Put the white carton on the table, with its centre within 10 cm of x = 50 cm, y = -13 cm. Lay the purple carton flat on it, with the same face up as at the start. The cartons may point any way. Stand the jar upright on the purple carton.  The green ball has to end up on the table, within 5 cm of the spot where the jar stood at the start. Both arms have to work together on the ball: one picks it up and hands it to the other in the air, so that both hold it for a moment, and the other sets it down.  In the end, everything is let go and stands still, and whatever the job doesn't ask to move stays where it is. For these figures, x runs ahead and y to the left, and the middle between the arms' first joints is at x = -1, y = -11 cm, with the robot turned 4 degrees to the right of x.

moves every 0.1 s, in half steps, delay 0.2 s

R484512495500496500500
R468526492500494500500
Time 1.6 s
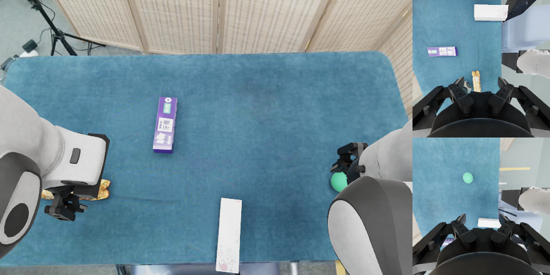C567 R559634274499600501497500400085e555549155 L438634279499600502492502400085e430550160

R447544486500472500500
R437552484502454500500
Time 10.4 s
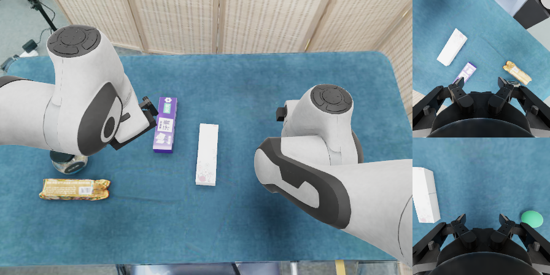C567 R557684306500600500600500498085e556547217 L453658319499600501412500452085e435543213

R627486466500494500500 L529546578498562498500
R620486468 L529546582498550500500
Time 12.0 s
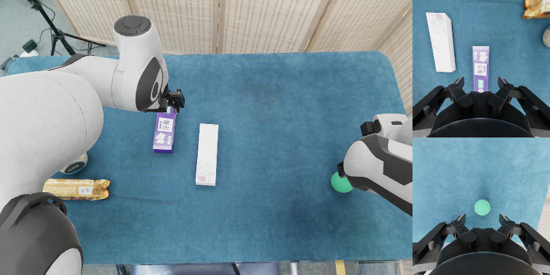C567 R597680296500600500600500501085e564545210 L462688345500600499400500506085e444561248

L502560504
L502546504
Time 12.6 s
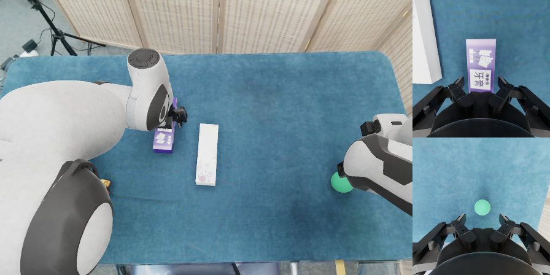C567 R597680296500600500600500501085e564545210 L463706345500600499400501506085e445570257

hold
hold
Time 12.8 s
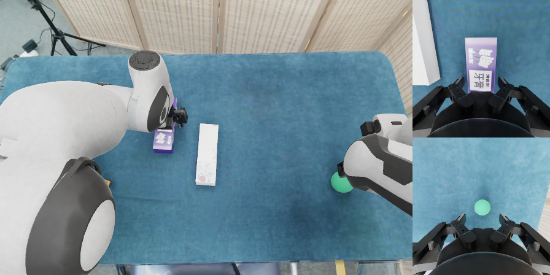C567 R597680296500600500600500501085e564545210 L462707345501600499400501506085e445570257

hold
hold
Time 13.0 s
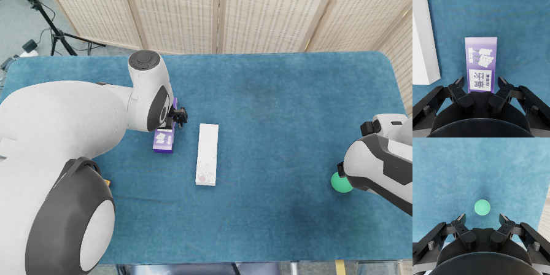C567 R597680296500600500600500501085e564545210 L463707346501600499400501506085e445570257

L500500500500500500460
L500500500500500500460
L500498500500500500460
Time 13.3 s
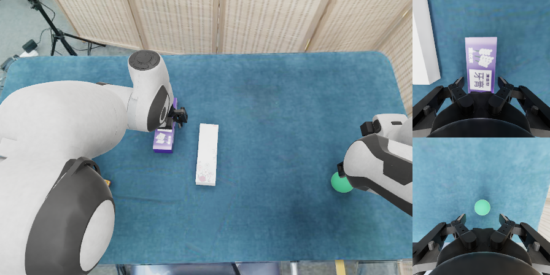C567 R597680296500600500600500501085e564545210 L463707346501600499400501506081e445570257

L500498500500500500460
L500478500500500502460
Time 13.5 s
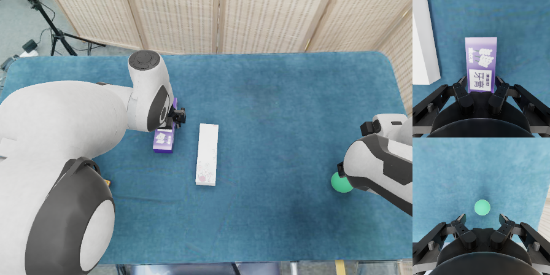C567 R597680296500600500600500501085e564545210 L463707346501600499400501506058e445570257

L500462500500500502460
L517428485500500502460
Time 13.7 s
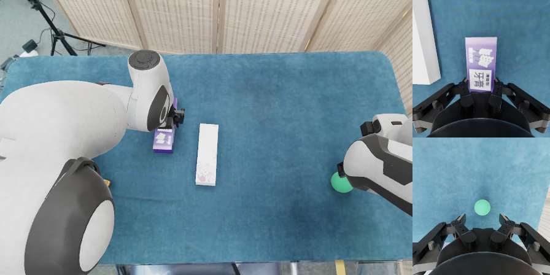C567 R597680296500600500600500501085e564545210 L463704346500600499400501506049e445569256

L536410470500498500460
L557414454500500500460
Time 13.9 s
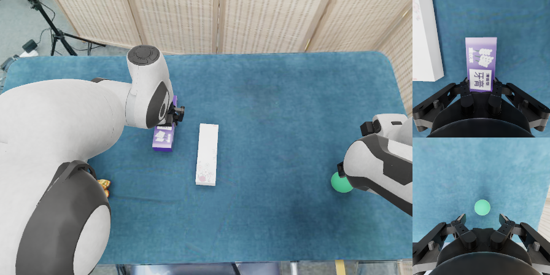C567 R597680296500600500600500501085e564545210 L463699345500600499400500506049e445566253

L562430450502502502490
L545460461
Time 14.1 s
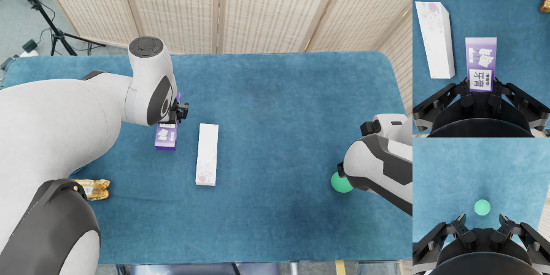C567 R597680296500600500600500501085e564545210 L471687339501600499400501506049e445559245

L530472474500502500490
L507490492
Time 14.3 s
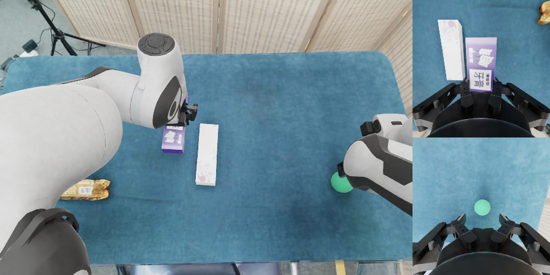C567 R597680296500600500600500501085e564545210 L476684336500600500400500507049e446557242

hold
hold
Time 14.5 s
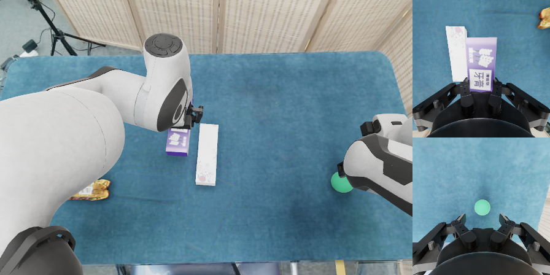C567 R597680296500600500600500501085e564545210 L477682335500600499400500508049e446556240

hold
hold
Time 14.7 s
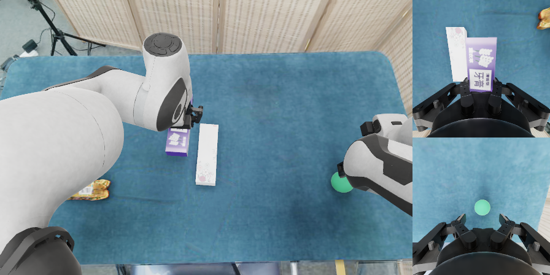C567 R597680296500600500600500501085e564545210 L477682335500600499400500508049e446556240

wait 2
L519504487
L536510472
L568524446502498502490
L583532433
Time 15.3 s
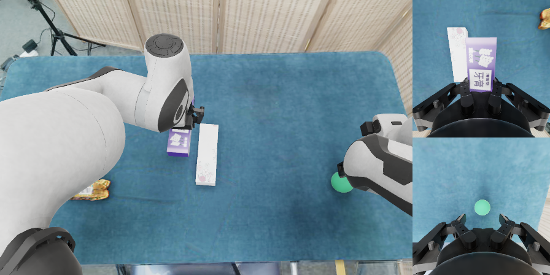C567 R597680296500600500600500501085e564545210 L481684332501600499400501508049e447556240

L572538443
L549540461
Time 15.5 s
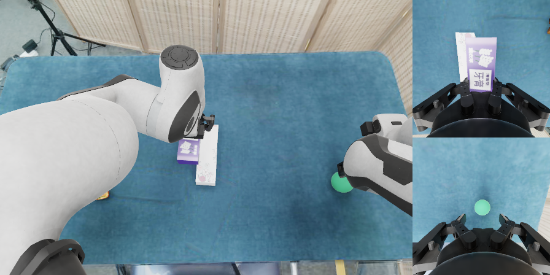C567 R597680296500600500600500501085e564545210 L490687325500600500400500507049e450556239

L515538487
L506536494
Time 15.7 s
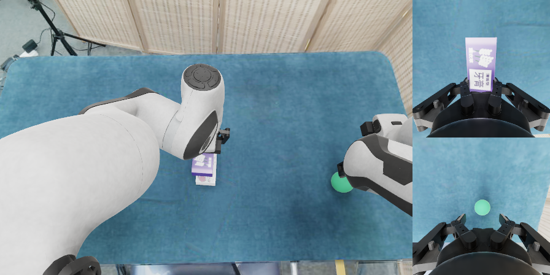C567 R597680296500600500600500501085e564545210 L496691321500600500400500507049e452557239

L500524500
L500520502
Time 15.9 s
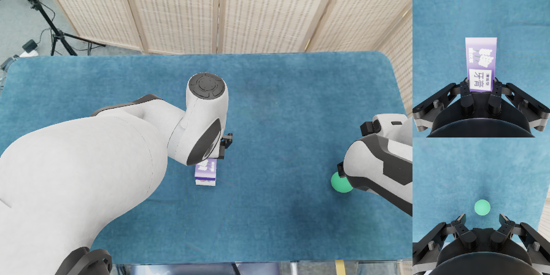C567 R597680296500600500600500501085e564545210 L497696320500600500400500507049e454558241

L500508502
hold
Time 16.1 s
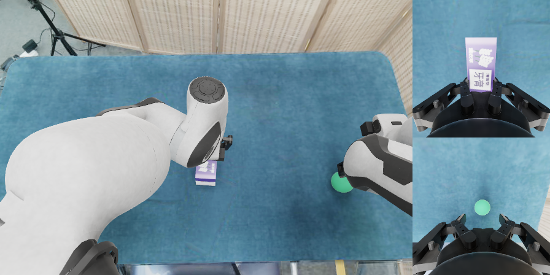C567 R597680296500600500600500501085e564545210 L497697320500600500400500507049e454559242

hold
hold
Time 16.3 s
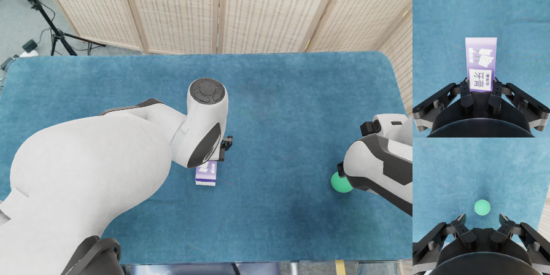C567 R597680296500600500600500501085e564545210 L497697320500600500400500507049e454559242

hold
L498500500500498500536
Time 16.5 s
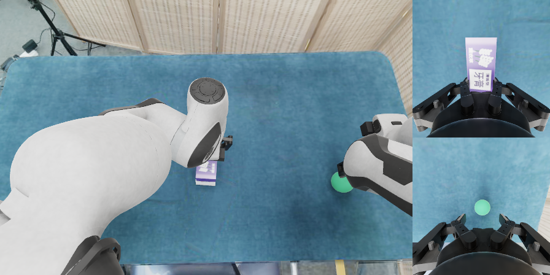C567 R597680296500600500600500501085e564545210 L497697320500600500400500507049e454559242

L498500500500498500536
L500478498500500500536
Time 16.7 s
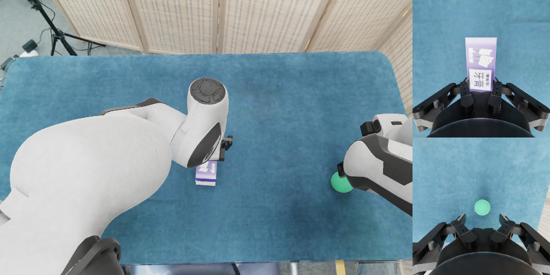C567 R597680296500600500600500501085e564545210 L497697320500600500400500506049e454559242

L500458498500500500528
L488426497500500500519
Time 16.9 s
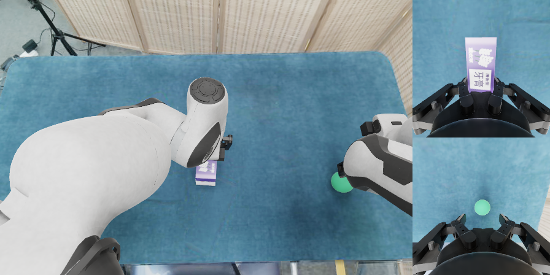C567 R597680296500600500600500501085e564545210 L497696320500600500400500506066e454558241

L478412497498500500510
L446436494498494498500
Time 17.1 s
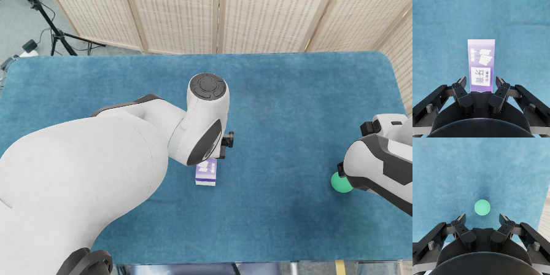C567 R597680296500600500600500501085e564545210 L496689320499600501400499506084e452555237

L426468493498488498500
L402496493500472498500
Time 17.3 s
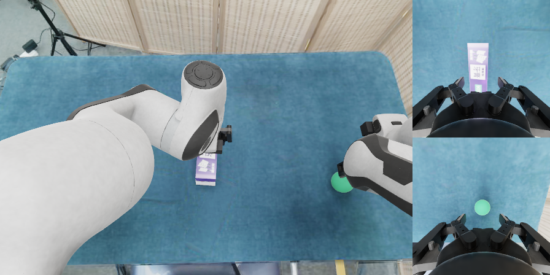C567 R597680296500600500600500501085e564545210 L489679320500600500400500503085e447551232

L398494495500456500500
L398488495500448500500
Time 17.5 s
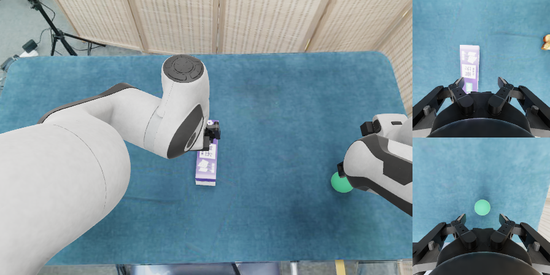C567 R597680296500600500600500501085e564545210 L481680320500600500400500494085e445550229

L402488493500444500500
L404490494500444500500
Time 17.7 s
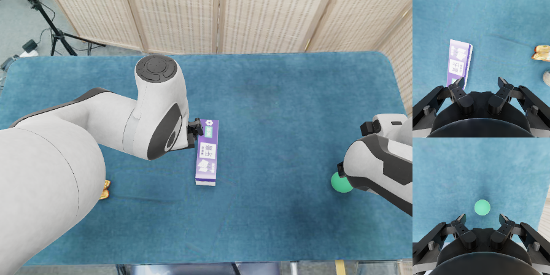C567 R597680296500600500600500501085e564545210 L470678319500600500403500475085e442548227

L404490494500444500500
L402490495500442498500
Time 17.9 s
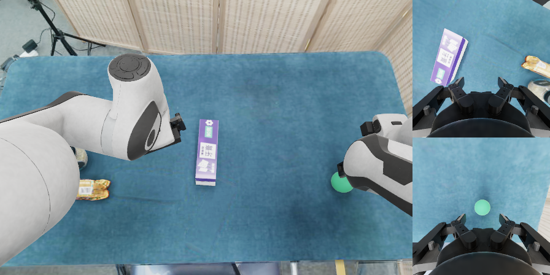C567 R597680296500600500600500501085e564545210 L459677319500600500411500454085e439547224

L404490496500444498500
L404490494500444500500
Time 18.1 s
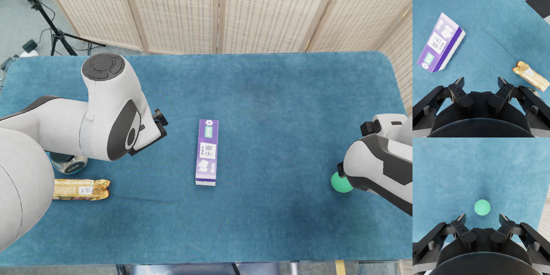C567 R597680296500600500600500501085e564545210 L446675318500600500427500431085e436546222

L406490494500444500500
L404490496500444500500
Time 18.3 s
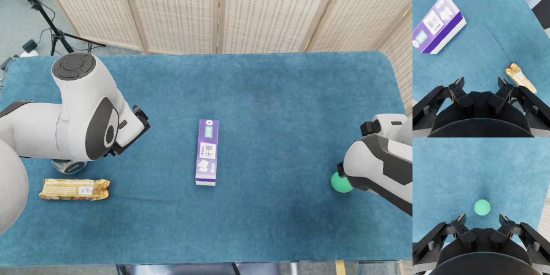C567 R597680296500600500600500501085e564545210 L438675318501600500440500420085e434545221

L402490495500444500500
L402490495500444500500
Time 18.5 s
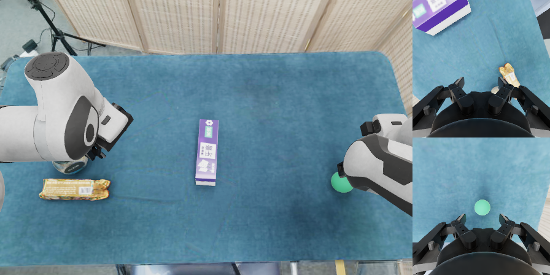C567 R597680296500600500600500501085e564545210 L427674318501600500458501409085e432545220

L402490495500444500500
L400490495498456500500
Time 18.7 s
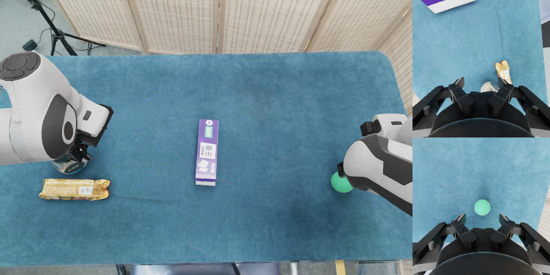C567 R597680296500600500600500501085e564545210 L417673317500600501479501402085e430545219

L400490497498468500500
L426492501500484500500
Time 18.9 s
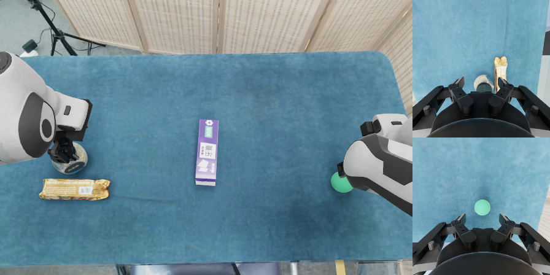C567 R597680296500600500600500501085e564545210 L406671316500600501497501400085e428545219

L452496501500494500500
L484500501
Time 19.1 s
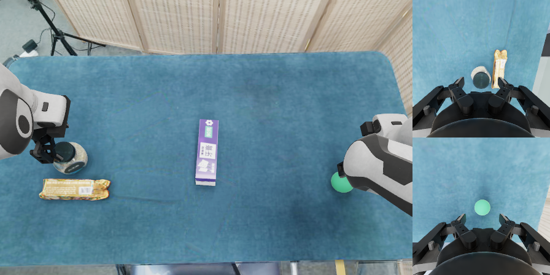C567 R597680296500600500600500501085e564545210 L395670316500600501504501400085e426545220

L494502502
hold
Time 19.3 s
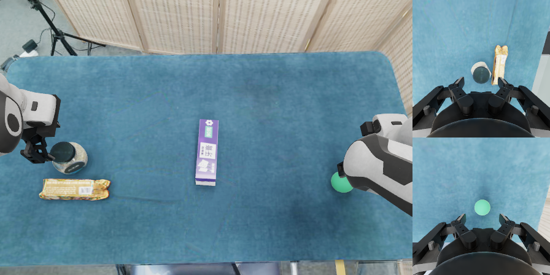C567 R597680296500600500600500501085e564545210 L394670316500600500505500400085e426545220

hold
hold
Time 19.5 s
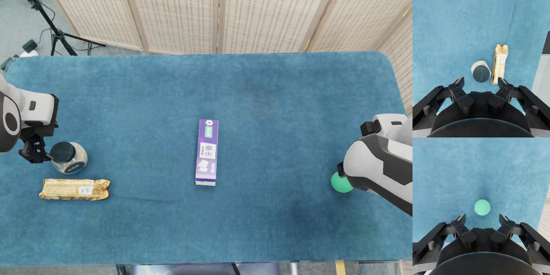C567 R597680296500600500600500501085e564545210 L394670316500600500505500400085e426545220

hold
L492518499
L484536497
L482562497
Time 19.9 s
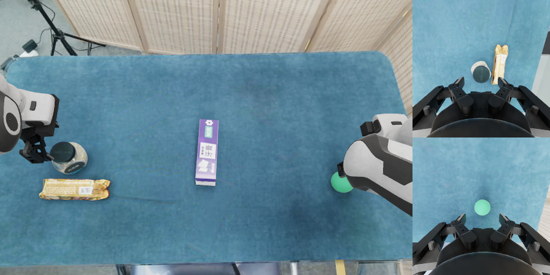C567 R597680296500600500600500501085e564545210 L394671316500600500505500400085e426546221

L488576499
L496566502
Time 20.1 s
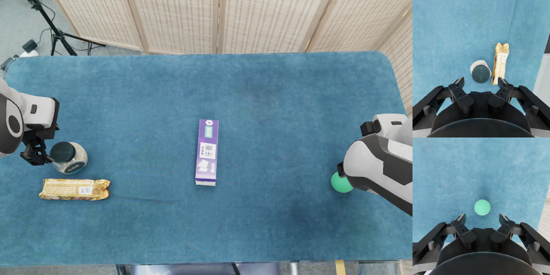C567 R597680296500600500600500501085e564545210 L392677315500600500505500400085e426547225

L498550504
L500528502
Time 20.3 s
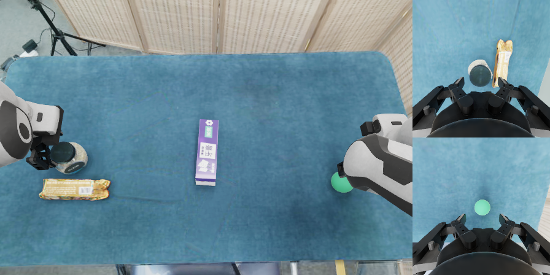C567 R597680296500600500600500501085e564545210 L391685315500600500505500400085e426549230

L498522500
L500512500
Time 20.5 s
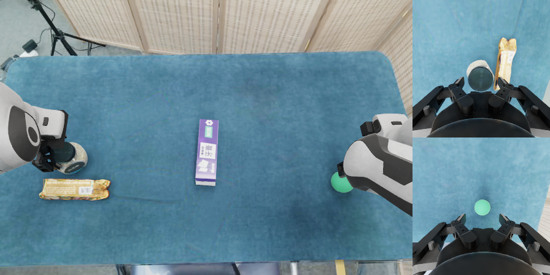C567 R597680296500600500600500501085e564545210 L391688315500600500505500400085e426551233

L500504502
hold
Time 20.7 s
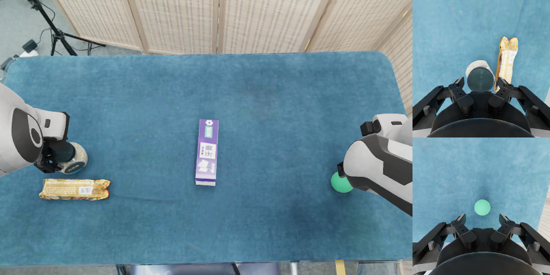C567 R597680296500600500600500501085e564545210 L391690315500600500505500400085e426551234

hold
hold
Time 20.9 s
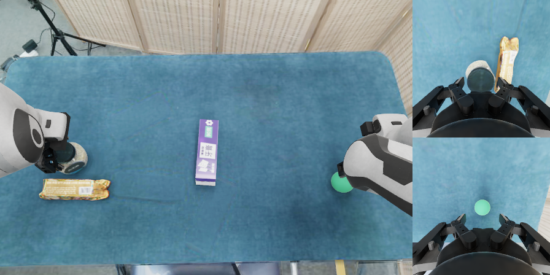C567 R597680296500600500600500501085e564545210 L391690315500600500505500400085e426551234

hold
L500498500500502500460
L500498500500502500460
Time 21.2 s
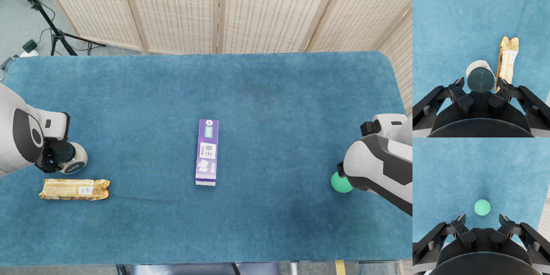C567 R597680296500600500600500501085e564545210 L391690315500600500505500400085e426551234

L500498498500500500460
L500498498500500500460
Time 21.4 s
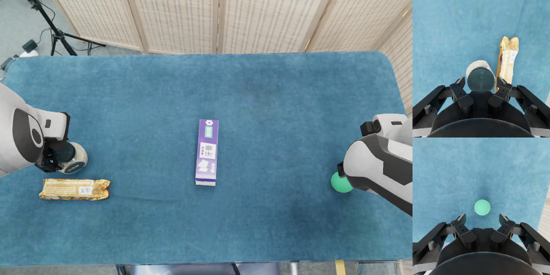C567 R597680296500600500600500501085e564545210 L391690316500600500504500400071e426551234

L502478498500500500460
L502456500500500500460
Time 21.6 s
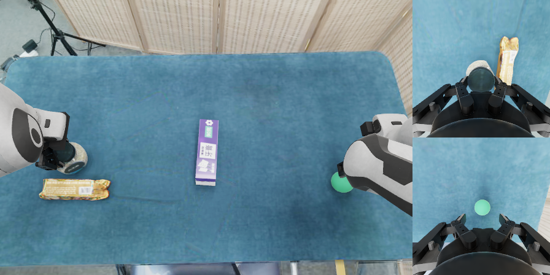C567 R597680296500600500600500501085e564545210 L391690315500600500505500400064e426551234

L538432501500500500460
L572428501
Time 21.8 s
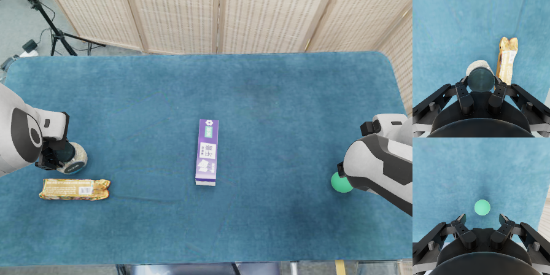C567 R597680296500600500600500501085e564545210 L392684316501600501505501400064e426549229

L612440504
L624450504
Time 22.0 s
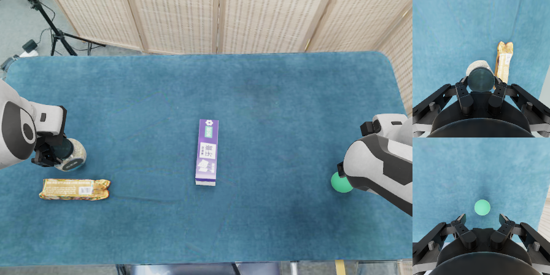C567 R597680296500600500600500501085e564545210 L399678316501600501505501400064e427547225

L628460505
L630462505
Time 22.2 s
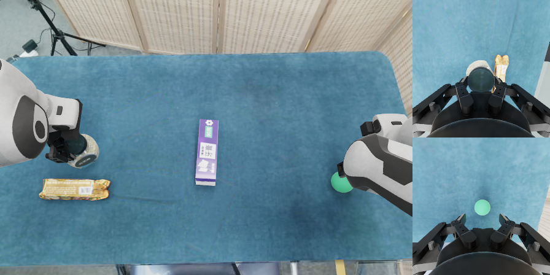C567 R597680296500600500600500501085e564545210 L416672317501600500504500400064e430545219

L628466505
L628466507
